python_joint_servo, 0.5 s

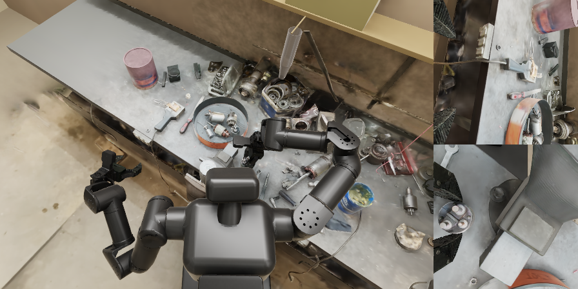R joints -97 -44 107 -117 -56 55 29, 392 -98 74, -1 27 -96, 100 0 -1, 49. L joints 18 21 46 -132 -4 54 -69, 379 448 142, 76 -30 -58, -37 -93 -2, 95. Camera -191 18 1293, 49 2 -87, 1 -100 -2
right.servo_j([-1.701, -0.775, 1.865, -2.048, -0.972, 0.960, 0.513])
right.gripper.move(0.049)
left.servo_j([0.312, 0.375, 0.810, -2.297, -0.063, 0.946, -1.207])
left.gripper.move(0.095)

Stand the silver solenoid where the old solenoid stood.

right.servo_j([-1.670, -0.706, 1.932, -1.789, -0.831, 0.789, 0.654])
right.gripper.move(0.005)
